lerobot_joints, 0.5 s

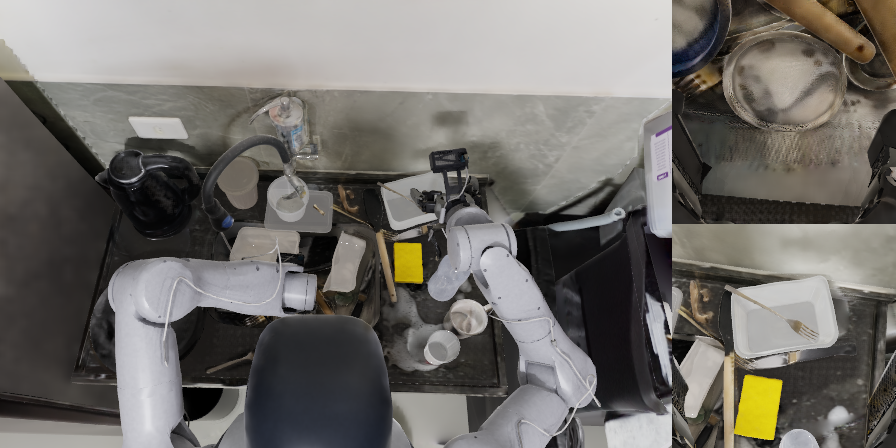R joints -18 -42 54 -109 -37 31 80, 561 -241 280, 80 12 -59, 15 -99 1, 121. L joints 148 81 -130 -102 -84 44 -11, 371 91 -36, 11 9 -99, -3 -100 -9, 108. Camera 59 -27 1173, 42 1 -91, 3 -100 0
{"right_j1.pos": -18.2, "right_j2.pos": -42.0, "right_j3.pos": 53.5, "right_j4.pos": -108.6, "right_j5.pos": -37.2, "right_j6.pos": 30.8, "right_j7.pos": 80.5, "right_grip.pos": 100, "left_j1.pos": 147.9, "left_j2.pos": 81.5, "left_j3.pos": -130.4, "left_j4.pos": -102.0, "left_j5.pos": -84.4, "left_j6.pos": 43.8, "left_j7.pos": -10.8, "left_grip.pos": 89}

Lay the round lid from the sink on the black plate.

{"right_j1.pos": -18.2, "right_j2.pos": -42.0, "right_j3.pos": 53.5, "right_j4.pos": -108.6, "right_j5.pos": -37.2, "right_j6.pos": 30.8, "right_j7.pos": 80.5, "right_grip.pos": 100, "left_j1.pos": 155.1, "left_j2.pos": 85.8, "left_j3.pos": -125.4, "left_j4.pos": -98.8, "left_j5.pos": -87.6, "left_j6.pos": 38.7, "left_j7.pos": -4.0, "left_grip.pos": 88}
